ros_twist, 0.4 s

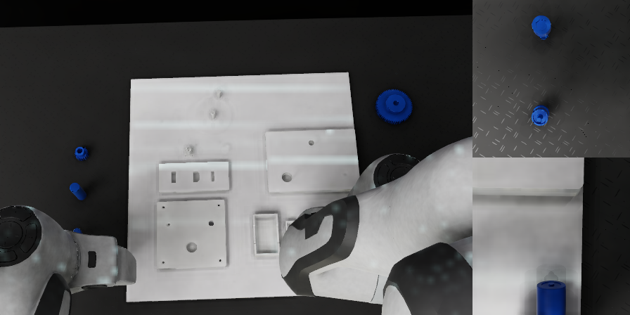R 349 -228 24, 0 0 -100, 0 -100 0, 13. L 290 211 67, -3 0 -100, 0 -100 0, 29. Camera 147 -23 1006, 32 -2 -95, -6 -100 0

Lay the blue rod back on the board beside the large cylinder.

right_twist: {linear: {x: 0.000, y: 0.000, z: 0.000}, angular: {x: 0.00, y: 0.00, z: 0.00}}
right_gripper: {position: 0.006}
left_twist: {linear: {x: -0.019, y: 0.015, z: -0.001}, angular: {x: 0.00, y: 0.00, z: 0.01}}
left_gripper: {position: 0.029}
